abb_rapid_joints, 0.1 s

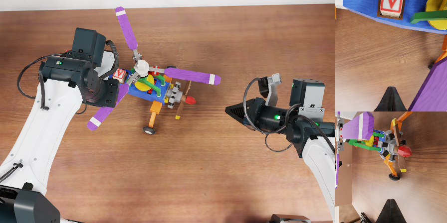R joints -5 75 42 -23 -52 26, 301 -140 173, 42 76 -49, 0 -54 -84, 0. L joints -12 93 82 -63 -1 0, 346 176 183, 26 -5 -97, -21 -98 -1, 0. Camera 24 20 904, 36 0 -93, -3 -100 -1
T_ROB_R: MoveAbsJ [-5.2,74.5,42.3,-22.5,-52.4,26.3], vmax, fine, tool0;
T_ROB_R: g_MoveTo 0.0;
T_ROB_L: MoveAbsJ [-12.2,93.4,82.2,-63.3,-0.6,0.3], vmax, fine, tool0;
T_ROB_L: g_MoveTo 0.0;

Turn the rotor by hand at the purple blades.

T_ROB_L: MoveAbsJ [-15.6,89.4,78.1,-63.2,-0.8,0.0], vmax, fine, tool0;
